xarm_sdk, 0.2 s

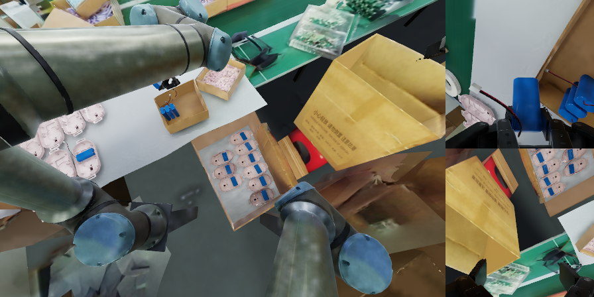R 374 -368 436, 49 0 -87, 2 100 1, 88. L 537 317 151, -10 63 -77, -52 -69 -50, 36. Camera 110 5 646, 32 5 -95, 7 -100 -3
right.set_servo_cartesian([374.3, -367.7, 436.3, 179.5, 29.2, 178.5])
right.set_gripper_position(850)
left.set_servo_cartesian([536.9, 316.6, 151.1, -147.0, 23.7, -22.6])
left.set_gripper_position(347)

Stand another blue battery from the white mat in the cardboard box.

left.set_servo_cartesian([532.3, 279.6, 154.0, -161.1, 42.6, -41.4])
left.set_gripper_position(0)
